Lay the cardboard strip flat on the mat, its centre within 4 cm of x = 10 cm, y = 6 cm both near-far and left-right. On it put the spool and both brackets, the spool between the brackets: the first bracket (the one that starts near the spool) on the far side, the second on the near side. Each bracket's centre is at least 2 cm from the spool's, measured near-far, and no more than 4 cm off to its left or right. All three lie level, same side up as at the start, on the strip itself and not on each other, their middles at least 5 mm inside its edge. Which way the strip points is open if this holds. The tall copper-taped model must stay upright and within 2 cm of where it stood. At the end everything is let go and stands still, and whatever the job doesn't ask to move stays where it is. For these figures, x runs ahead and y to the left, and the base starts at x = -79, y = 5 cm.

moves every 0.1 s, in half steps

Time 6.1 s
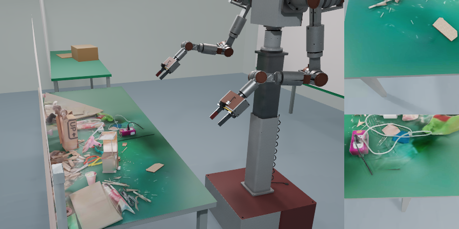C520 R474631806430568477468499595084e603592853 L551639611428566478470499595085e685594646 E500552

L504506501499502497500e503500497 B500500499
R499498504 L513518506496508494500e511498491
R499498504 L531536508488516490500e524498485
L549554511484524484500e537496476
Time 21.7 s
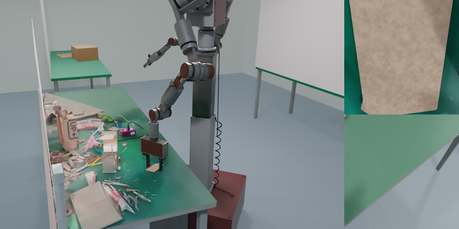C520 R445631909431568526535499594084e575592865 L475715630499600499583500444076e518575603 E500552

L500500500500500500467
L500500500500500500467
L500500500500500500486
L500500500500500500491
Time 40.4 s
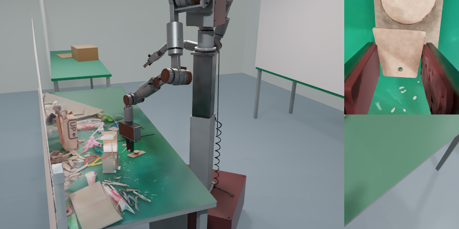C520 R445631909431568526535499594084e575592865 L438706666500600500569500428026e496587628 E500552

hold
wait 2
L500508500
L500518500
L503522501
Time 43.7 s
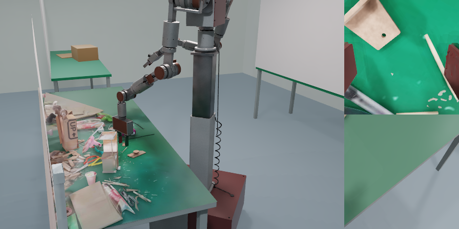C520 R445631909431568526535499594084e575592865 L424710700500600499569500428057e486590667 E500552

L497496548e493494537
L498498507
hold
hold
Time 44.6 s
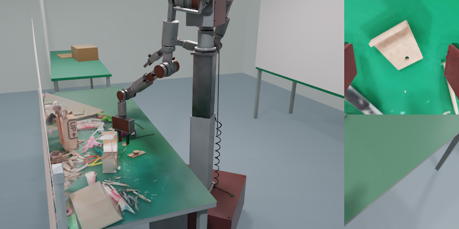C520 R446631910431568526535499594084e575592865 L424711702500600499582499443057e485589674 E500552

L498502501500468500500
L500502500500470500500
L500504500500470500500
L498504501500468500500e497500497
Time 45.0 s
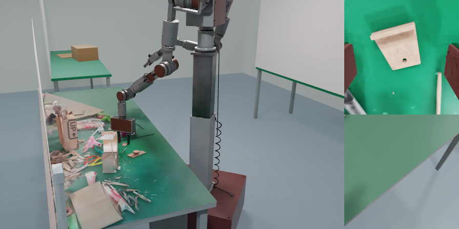C520 R446631910431568526535499594084e575592865 L424712702500600499592499462057e485589676 E500552

L497504499501468502500e496500495
L501504502500470500500
L499504498500468500500
L497502499500468500500
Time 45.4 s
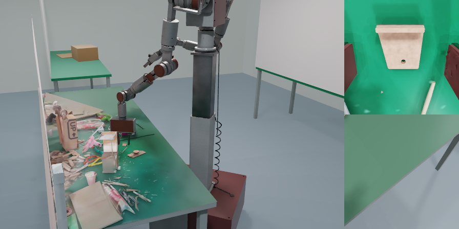C520 R446631910431568526535499594084e575592865 L424713702500600499599500490057e485589677 E500552

L500504500500484500500
L498504501
L500504500
L500504500e490500487
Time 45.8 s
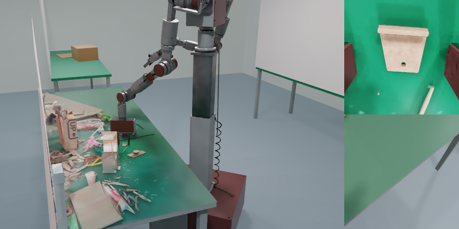C520 R446631910431568526535499594084e575592865 L424713703500600499600500494057e484589677 E500552

L500504500e490500487
L499504498
hold
L500502500
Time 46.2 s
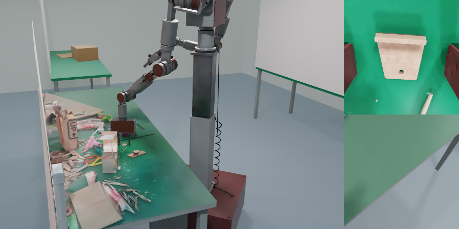C520 R446631910431568526535499594084e575592865 L424714703500600499600500494057e483588676 E500552

L500504500
L498504501
L498504501
hold
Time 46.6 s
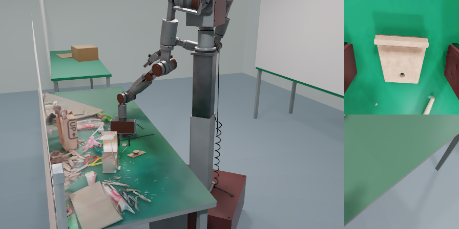C520 R445631910431568526535499594084e575592865 L424715703500600499600500494057e482588677 E500552

L500502500e493500488
L500500500
L500500500
hold
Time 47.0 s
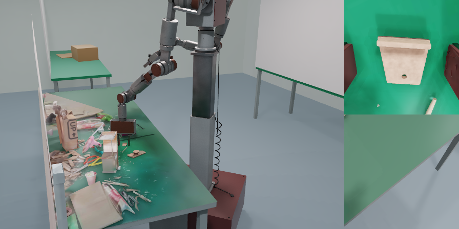C520 R445631909431568526535499594084e575592865 L423715703500600499600500494057e481588675 E500552

hold
L500500500500500500463
L500500500500500500463
L500500500500500500482
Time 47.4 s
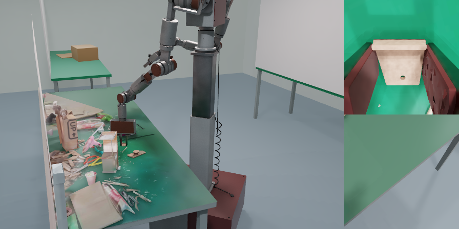C520 R445631909431568526535499594084e575592865 L423715703499600499600500494028e481588675 E500552

L500500500500500500492
L500500500500500500493
L500500500500500500493
L500488500
L500474500
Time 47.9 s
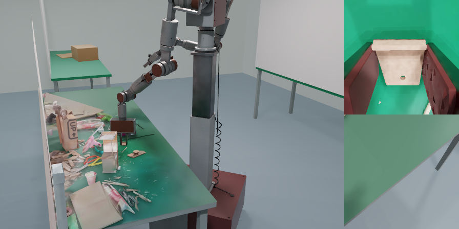C520 R445631910431568526535499594084e575592865 L423713704500600499600500494028e483589675 E500552

L502458499
L503448497
L503472497
L502496499
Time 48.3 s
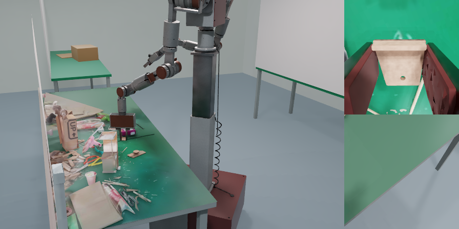C520 R445631909431568526535499594084e575592865 L423706704500600499600500494028e488591672 E500552

hold
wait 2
L504502488500506500490e506504489
L515506462499520503490e521510460
L534508435495536504490e542514426
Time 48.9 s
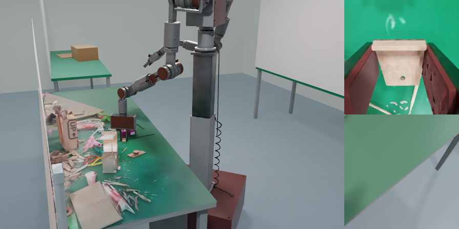C520 R446631910431568526535499594084e575592865 L426706698498600499598502482028e492592665 E500552

L559510421495550504490e555512401
L582508420496560501490e563506387
L601502430499562496490e562496385
L606498447500558494490e556490396
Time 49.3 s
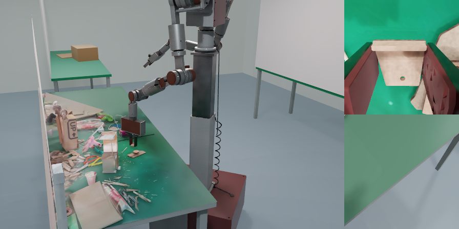C520 R446631910431568526535499594084e575592865 L440707685497600498584502445028e503593645 E500552

L595496462502548493490e545486418
L564496477502528495490e527490448
L526498490499508498490e512496480
L506500498
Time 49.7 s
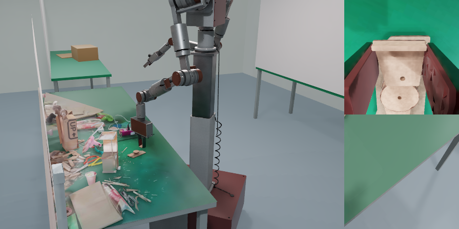C520 R445631909431568526535499594084e575592865 L454706679500600499569499427028e509591634 E500552

hold
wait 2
L500510500
L500518500
L500520500
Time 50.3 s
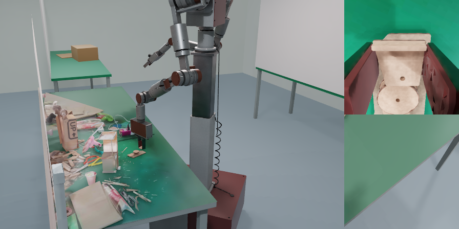C520 R445631909431568526535499594084e575592865 L454708679500600499569499428028e508591634 E500552

L498520501
L498520501
L501520502
L501514502
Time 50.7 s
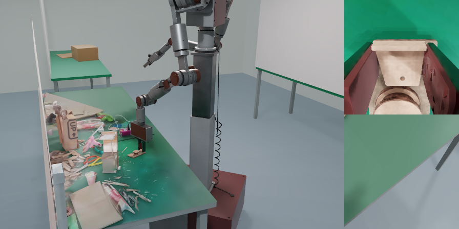C520 R445631909431568526535499594084e575592865 L454713679500600499569499428028e507591637 E500552

L500508500
L500504500500500500518
L500502500500500500518
L498500501500500500507
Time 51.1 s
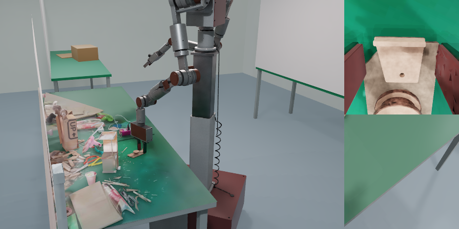C520 R445631909431568526535499594084e575592865 L454713679500600499569499428045e507591637 E500552

hold
hold
hold
L500488500500500500513
L500474500500500500513
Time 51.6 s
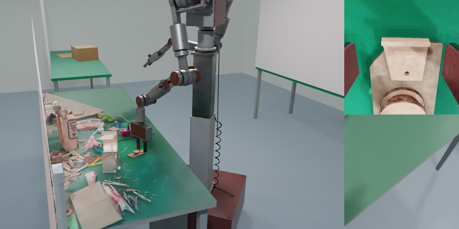C520 R445631909431568526535499594084e575592865 L454711680500600499569500427056e507591637 E500552

L502460499
L501450497
L499472498
L501496497
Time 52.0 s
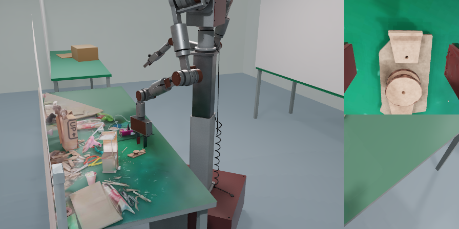C520 R445631909431568526535499594084e575592865 L454704680500600499569500427058e510591634 E500552

hold
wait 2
L501478514503502501500e521504511
L507432528e567512540
L515404516e596512563
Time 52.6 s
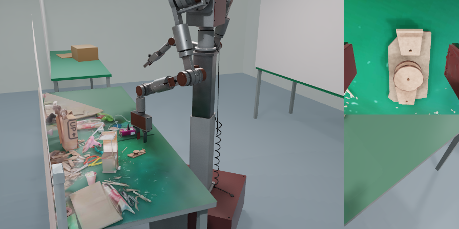C520 R445631909431568526535499594084e575592865 L454694682499600500567500426058e517592638 E500552

L518424497499496498500e579506553
L513470495e535502523
L504494499
hold
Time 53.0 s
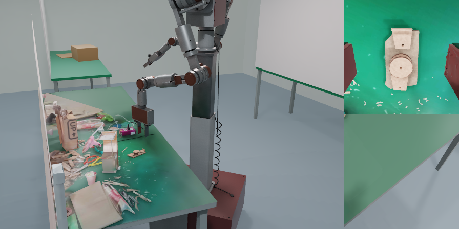C520 R445631909431568526535499594084e575592865 L456688681500600499569500427058e525592643 E500552

hold
hold
hold
hold
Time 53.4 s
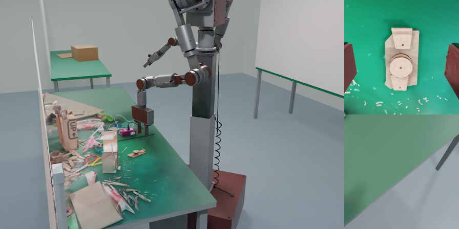C520 R445631909431568526535499594084e575592865 L456688681500600499569500427058e525592643 E500552

hold
hold
hold
hold
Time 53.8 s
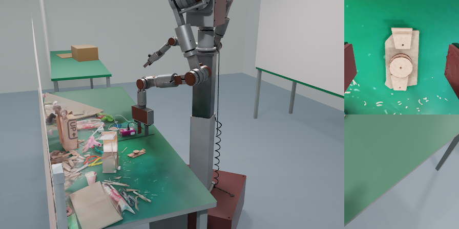C520 R445631909431568526535499594084e575592865 L456688681500600499569500427058e525592643 E500552

hold
hold
hold
hold
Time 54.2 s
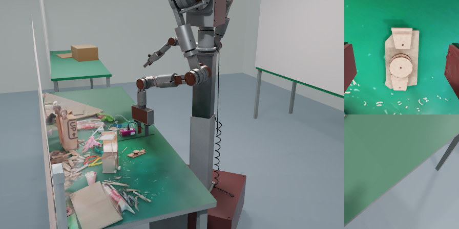C520 R445631909431568526535499594084e575592865 L456688681500600499569500427058e525592643 E500552

done
